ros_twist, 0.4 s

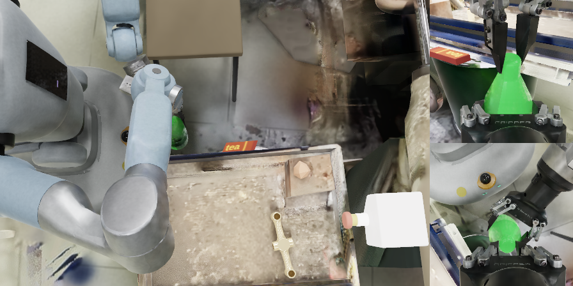R 302 -23 539, 0 0 -100, 47 88 0, 28. L 310 -37 446, 39 -74 -55, -88 -47 0, 74. Camera 421 -296 1656, 1 18 -98, 100 -5 0

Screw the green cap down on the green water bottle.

right_twist: {linear: {x: 0.001, y: 0.000, z: -0.002}, angular: {x: -0.01, y: 0.00, z: -0.75}}
right_gripper: {position: 0.023}
left_twist: {linear: {x: 0.002, y: 0.000, z: 0.000}, angular: {x: 0.00, y: 0.00, z: 0.00}}
left_gripper: {position: 0.033}
